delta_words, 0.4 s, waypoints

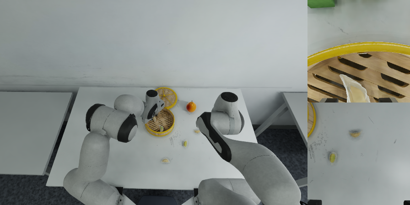R 309 889 428, 1 100 -4, 100 -1 -2, 78. L -24 1136 647, 1 100 -2, 70 0 71, 39. Camera 1185, -2 83 56, 100 2 0

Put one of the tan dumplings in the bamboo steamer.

R open 1 L up 4 away 6 tipaway 1 tipleft 1 close 1
